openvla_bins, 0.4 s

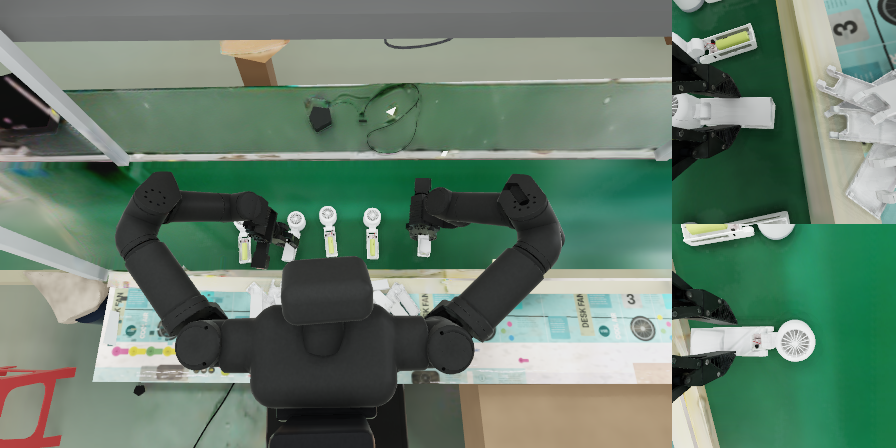R 294 41 1327, 22 31 92, 97 4 -24, 36. L -156 68 1356, 26 32 91, -95 -8 30, 37. Camera 1323, -1 -33 -94

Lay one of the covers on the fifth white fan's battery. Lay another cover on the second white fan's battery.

128 128 128 128 128 128 61 129 130 129 131 113 133 62
